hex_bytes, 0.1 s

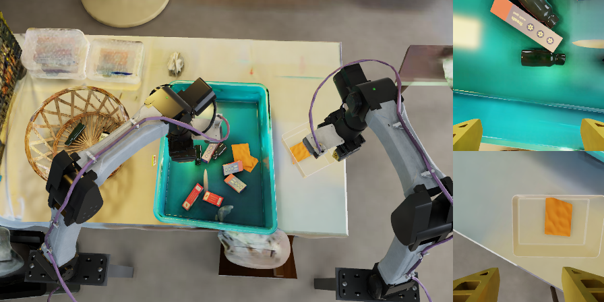R 258 961 318, -19 97 -12, -49 1 87, 43. L -106 1001 345, 3 100 5, 8 5 -100, 70. Camera 1116, 0 95 30, 100 0 0

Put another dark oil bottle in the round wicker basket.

8008008008008008008B182E8038457FA7F78173DC
